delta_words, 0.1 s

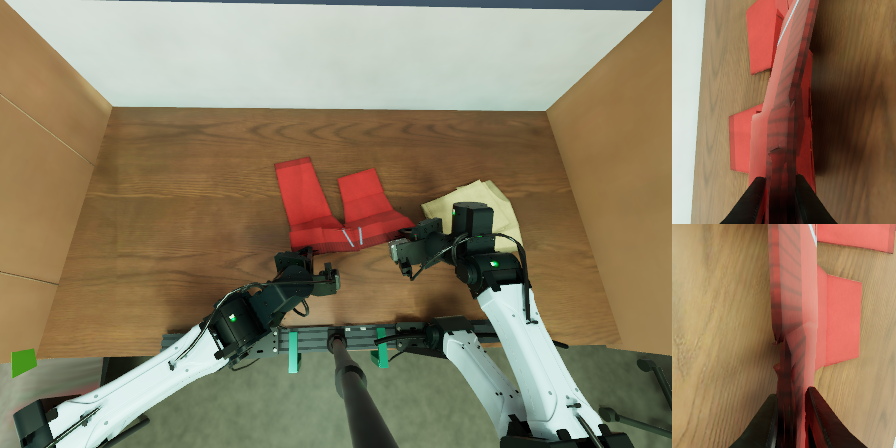R 191 623 185, -41 79 46, -21 -57 80, 13. L -43 616 133, 32 61 72, 8 74 -67, 12. Camera 785, 3 95 32, 100 -4 0

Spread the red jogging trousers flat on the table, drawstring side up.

R right 9 down 11 near 19 tipnear 8 tipright 3 close 13 L right 10 down 21 near 28 tipnear 11 ccw 2 tipright 7 close 12
